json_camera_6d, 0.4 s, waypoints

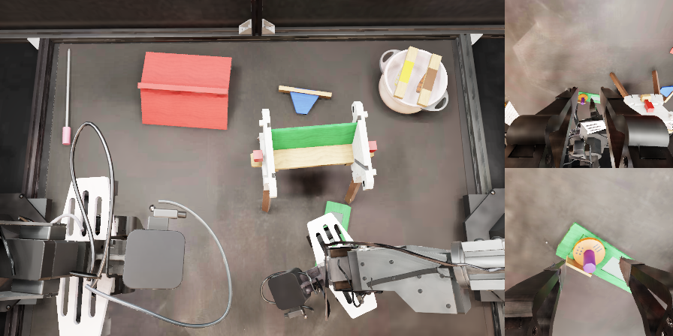R 136 160 647, 1 19 98, -41 -89 18, 55. L -135 102 452, 31 19 93, -1 -98 20, 21. Camera 705, -1 -20 -98
{"right": {"position": [0.136, 0.160, 0.647], "rotation": [-0.911, 0.407, -0.068, -0.412, -0.894, 0.178], "gripper": 0.055}, "left": {"position": [-0.135, 0.102, 0.452], "rotation": [-0.949, 0.072, 0.306, -0.009, -0.979, 0.203], "gripper": 0.021}}

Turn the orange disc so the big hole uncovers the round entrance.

{"right": {"position": [0.136, 0.164, 0.656], "rotation": [-0.911, 0.407, -0.069, -0.413, -0.893, 0.181], "gripper": 0.056}, "left": {"position": [-0.135, 0.102, 0.452], "rotation": [-0.950, 0.072, 0.304, -0.009, -0.979, 0.202], "gripper": 0.022}}
